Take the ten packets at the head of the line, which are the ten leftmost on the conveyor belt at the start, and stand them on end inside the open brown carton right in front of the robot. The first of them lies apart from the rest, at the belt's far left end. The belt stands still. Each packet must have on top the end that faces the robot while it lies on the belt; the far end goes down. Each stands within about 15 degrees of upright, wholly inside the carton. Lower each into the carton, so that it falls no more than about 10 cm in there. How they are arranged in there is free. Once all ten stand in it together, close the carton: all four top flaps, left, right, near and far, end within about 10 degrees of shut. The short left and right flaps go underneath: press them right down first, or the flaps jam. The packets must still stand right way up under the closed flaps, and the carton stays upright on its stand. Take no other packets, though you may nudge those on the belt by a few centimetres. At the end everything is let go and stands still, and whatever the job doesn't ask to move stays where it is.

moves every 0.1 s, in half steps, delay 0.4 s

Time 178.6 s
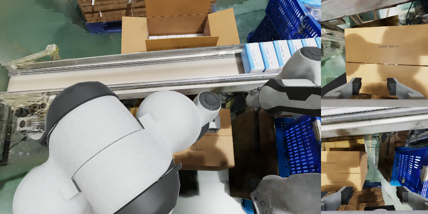C569 R596693318500598482600499497077e598558245 L520717306487599492599513496052e478573261

L446426555
L446426555
L470456532
L491488509
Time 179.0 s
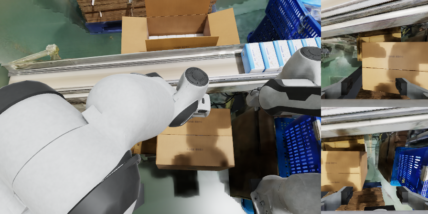C569 R596693318500598482600499497077e598558245 L508700319487599492599513497077e463565258

L506510496
L502506500
L498498504
hold
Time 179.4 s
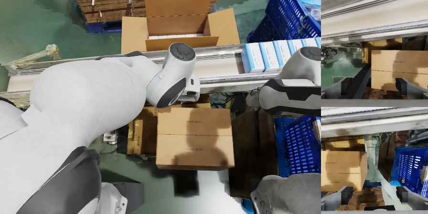C569 R596693318500598482600499497077e598558245 L500689326487599492599513496077e455562256

hold
hold
hold
hold
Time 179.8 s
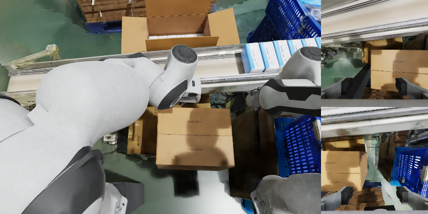C569 R596693318500598482600499497077e598558245 L501690325486599492599514496077e456562256

hold
hold
hold
hold
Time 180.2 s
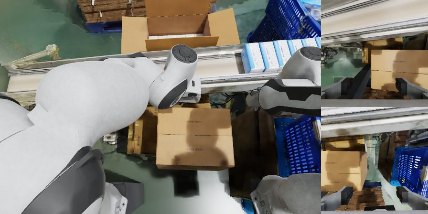C569 R596693318500598482600499497077e598558245 L501690325486599492599514496077e456562256

hold
hold
hold
hold
